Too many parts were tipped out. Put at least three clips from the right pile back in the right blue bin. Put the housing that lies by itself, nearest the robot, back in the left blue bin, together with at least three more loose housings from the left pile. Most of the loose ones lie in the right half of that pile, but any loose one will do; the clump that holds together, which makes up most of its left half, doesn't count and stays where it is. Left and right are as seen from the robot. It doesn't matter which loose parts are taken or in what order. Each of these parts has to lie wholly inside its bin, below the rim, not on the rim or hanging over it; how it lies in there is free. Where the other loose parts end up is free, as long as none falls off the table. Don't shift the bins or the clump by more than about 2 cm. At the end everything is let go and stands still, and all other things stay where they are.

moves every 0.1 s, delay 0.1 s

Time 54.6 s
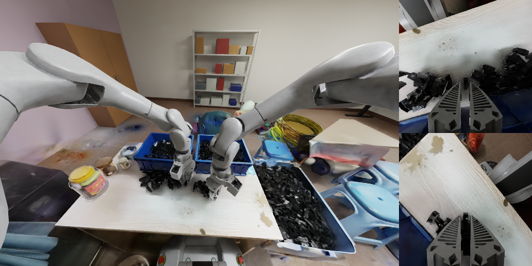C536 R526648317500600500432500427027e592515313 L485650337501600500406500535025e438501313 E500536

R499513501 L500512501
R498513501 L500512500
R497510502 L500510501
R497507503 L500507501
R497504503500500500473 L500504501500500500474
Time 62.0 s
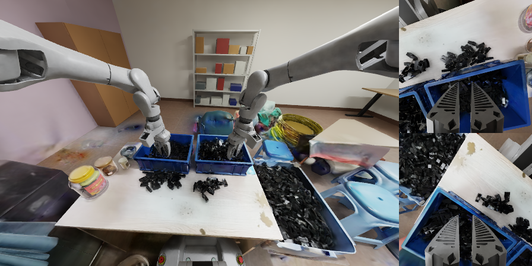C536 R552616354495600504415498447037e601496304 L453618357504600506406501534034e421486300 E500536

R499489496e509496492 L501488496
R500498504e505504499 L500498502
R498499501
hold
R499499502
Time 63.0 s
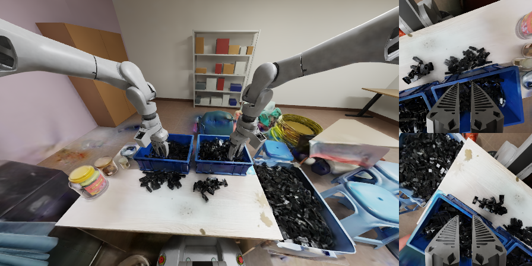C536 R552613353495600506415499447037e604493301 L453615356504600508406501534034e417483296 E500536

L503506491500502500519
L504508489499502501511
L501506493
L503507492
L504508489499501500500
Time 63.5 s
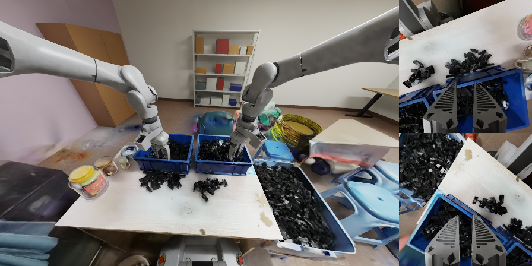C536 R552613353495600506415499447037e604493301 L455617352504600507407501536051e416483295 E500536

L505508488499502500500
L504508489
L503509489499502501500
L503509488
L504510487499502501500
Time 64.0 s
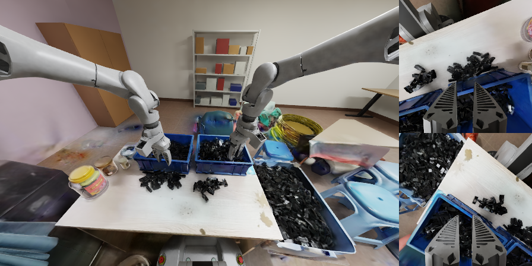C536 R552613353495600506415499447037e604493301 L457621346503600506408501538051e415484295 E500536

L504509488
L504509488499502500500
L504510487
L503510487499502501500
L502509489
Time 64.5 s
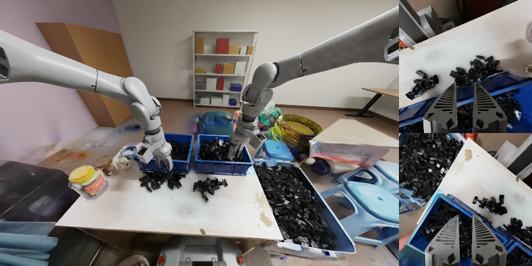C536 R552613353495600506415499447037e604493301 L459624340503600505409501540051e414485295 E500536

L503510490499502501500
L503512489499503500500
L503513489499503501500e497509504
L503512489
L503513491499502500500
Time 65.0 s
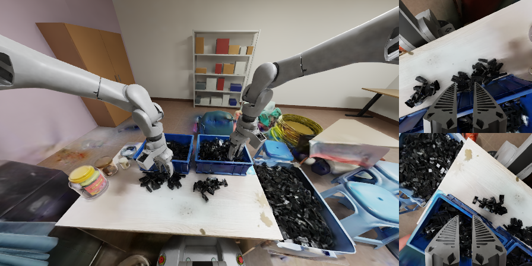C536 R552613353495600506415499447037e604493301 L460629335502600504410500544051e414487296 E500536

L503514492
L503514493499502500500
L503514493
L502514495499502501500
L501513496
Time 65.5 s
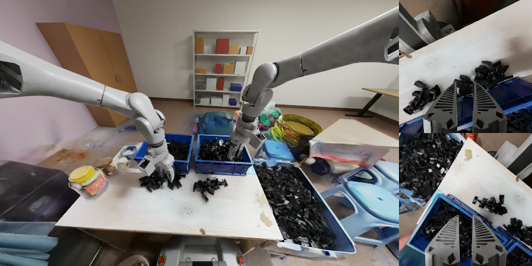C536 R552613353495600506415499447037e604493301 L462634332502600502411500545051e414490298 E500536

L500512498499502500500
L500511499
L501510499
L501510499
L501508500500501500500
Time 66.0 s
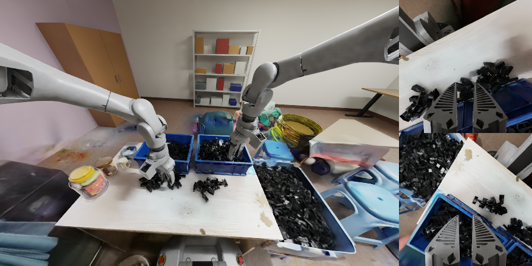C536 R552613353495600506415499447037e604493301 L462639330501600501412500547051e415493300 E500536

L501507500
L500507501
L500507501499501500500
L500507501
L500506500
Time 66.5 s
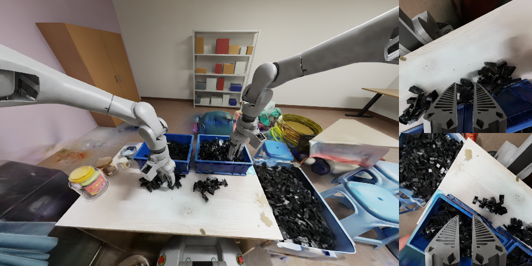C536 R552613353495600506415499447037e604493301 L462642330501600501412501547051e416494301 E500536

L501505500
L501505501500502500500
L501504502
L501504501
L501504501
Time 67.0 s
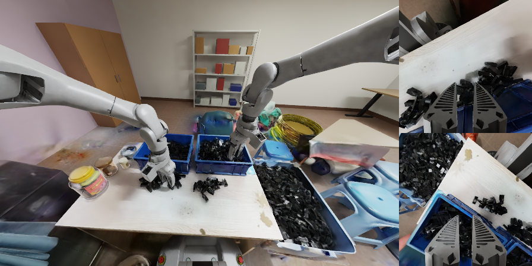C536 R552613353495600506415499447037e604493301 L462643330501600500412500548051e416495302 E500536

L501504501
L501504502
L501504502
L501504502
L502504501
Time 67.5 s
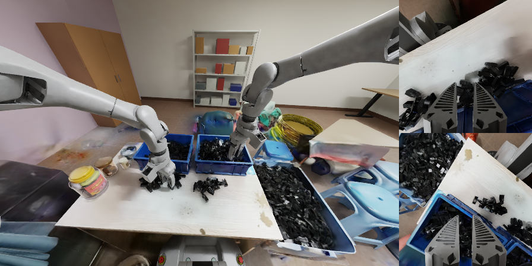C536 R552613353495600506415499447037e604493301 L461645330501600500413500549051e417496303 E500536

L502504501
L501504502
L501504502
L501503502
L501501501
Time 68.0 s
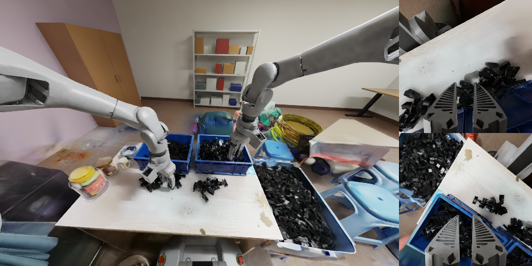C536 R552613353495600506415499447037e604493301 L462646330501600500413500549051e417497303 E500536

L501501502
L501501502
hold
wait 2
L500506500499501501500
L501511500
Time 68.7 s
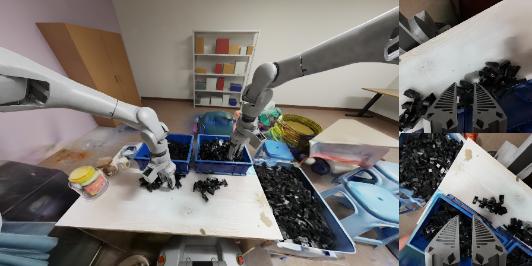C536 R552613353495600506415499447037e604493301 L462646331501600501413500549051e417497303 E500536

L500514498
L500515498
L500515499
L500515499
L500512499
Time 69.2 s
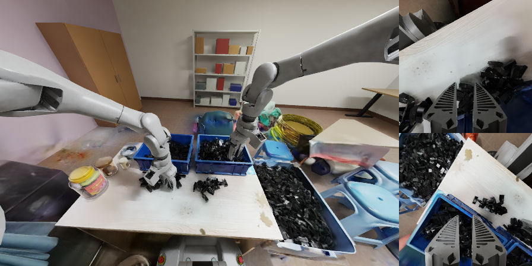C536 R552613353495600506415499447037e604493301 L462652330500600500413500550051e419501306 E500536

L499510499
L499506500500500500460
L499503500500500500460
L499501499500500500461
L499501499500500500461
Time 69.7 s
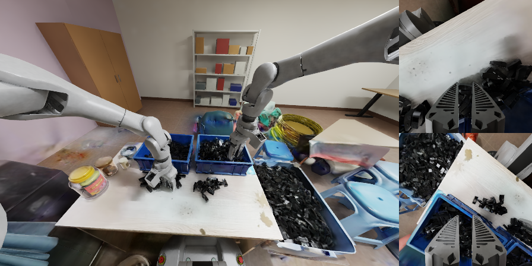C536 R552613353495600506415499447037e604493301 L462655330500600500413500550040e420503307 E500536

L499501499500500500461
L499493500
L499485500
L496472501
L493463503
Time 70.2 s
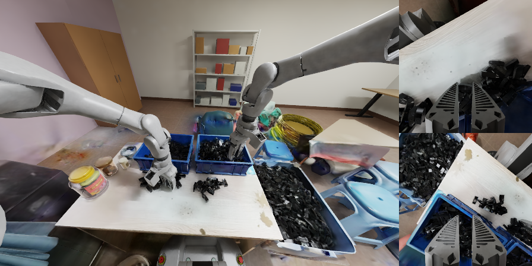C536 R552613353495600506415499447037e604493301 L462652331501600500413501550040e419501305 E500536

L485458511
L478457517
L475457520
L474458521e487485484
L484474515e491493491
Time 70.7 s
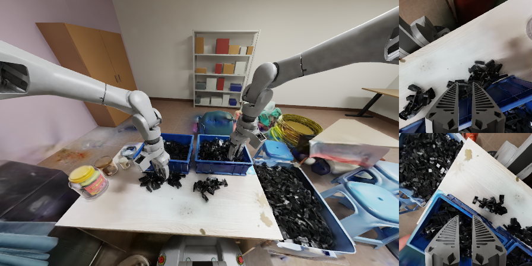C536 R552613353495600506415499447037e604493301 L454632336501600500413501550040e414490298 E500536

L493492505
hold
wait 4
L491487510
L482475520
L480467531502500500490
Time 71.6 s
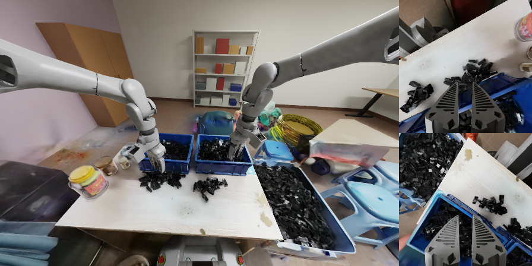C536 R552613353495600506415499447037e604493301 L449625341501600500413501550040e413488296 E500536

L482466536502500499490
L490477529
L497491517e516490506
L501499511500500500490e518490507
L502494518
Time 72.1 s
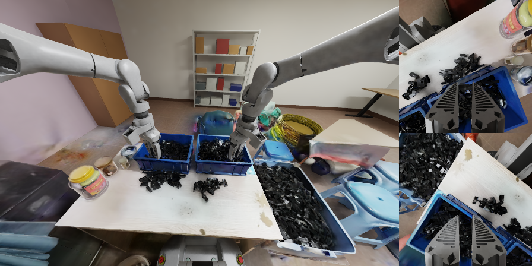C536 R552613353495600506415499447037e604493301 L443614354502600501413501550040e416484296 E500536

L502495514
L501501511
L501507510500500500490e514497507
L501509511e516497507
L502507516502500500490
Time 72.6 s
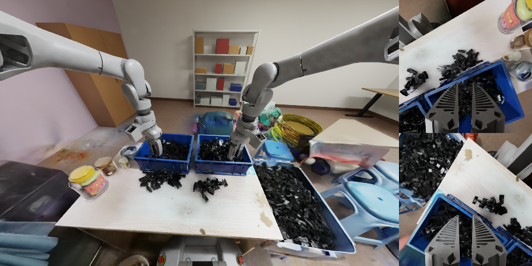C536 R552613353495600506415499447037e604493301 L444614359502600502413501550040e421483299 E500536

L502509514
L501513510501500499490
L502514509e510503507
L502515508e511502507
L502511510
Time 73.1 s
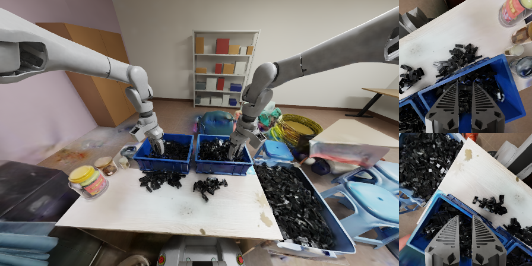C536 R552613353495600506415499447037e604493301 L444618365503600504413500550040e425485302 E500536

L501514507501500500490
L501517504
L500516503
L499516503501500500490
L499517504
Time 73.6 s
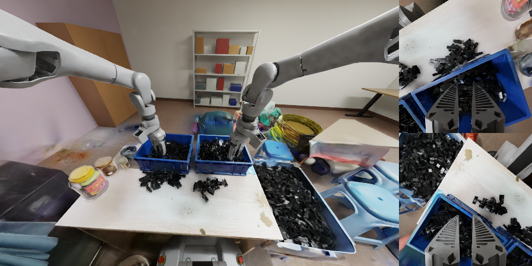C536 R552613353495600506415499447037e604493301 L445624368504600506413500550040e428488304 E500536

L499516503e504506505
L499516503
L502516503501500499490
L501516502
L498516502
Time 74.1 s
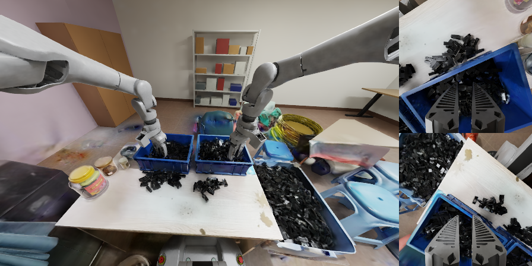C536 R552613353495600506415499447037e604493301 L445630370504600508413500550040e429491306 E500536

L498517503
L500512501500500500518
L501507500500500500518
L500504500500500500517
L499503499500500500505
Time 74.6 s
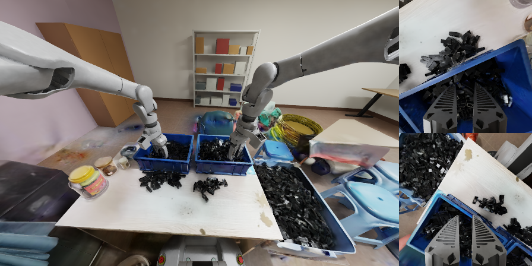C536 R552613353495600506415499447037e604493301 L445634371504600508413500550053e429493307 E500536

L499503500
L499503500
L499502500
L499495499
L499488499
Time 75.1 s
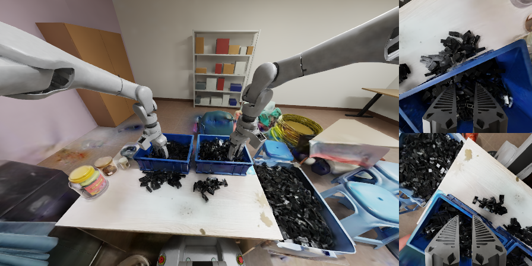C536 R552613353495600506415499447037e604493301 L445634371505600508413500550055e428492307 E500536

L499477499
L499471498
L501464497
L502460496
L503473498
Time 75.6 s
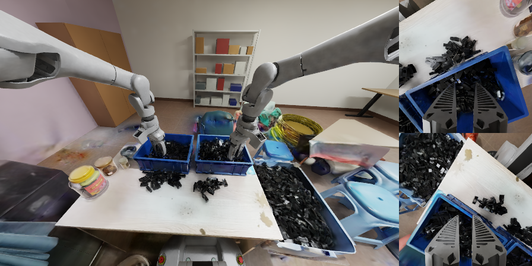C536 R552613353495600506415499447037e604493301 L443623370503600508413499550055e428487304 E500536

L504488499
L504497498
L504498498
L504498498
L504498498
L503499499
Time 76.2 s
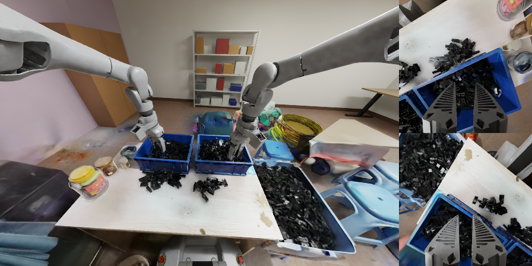C536 R552613353495600506415499447037e604493301 L444618370504600508413499550055e427484302 E500536

hold
hold
hold
hold
hold
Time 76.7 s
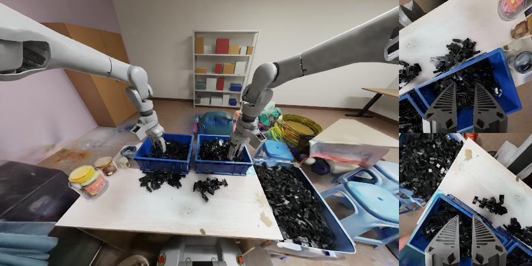C536 R552613353495600506415499447037e604493301 L444618370504600508413500550055e427484302 E500536

hold
hold
hold
hold
hold
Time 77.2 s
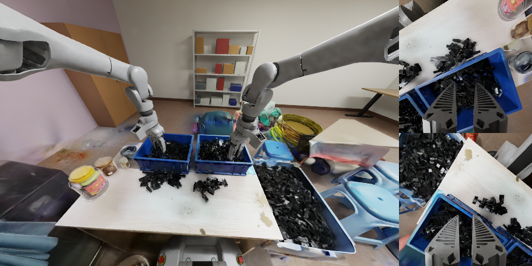C536 R552613353495600506415499447037e604493301 L444618370504600508413500550055e427484302 E500536

hold
hold
hold
hold
hold
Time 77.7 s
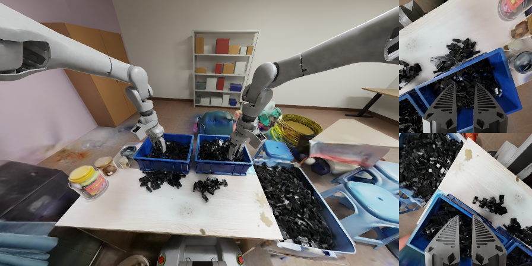C536 R552613353495600506415499447037e604493301 L444618370504600508413500550055e427484302 E500536

done
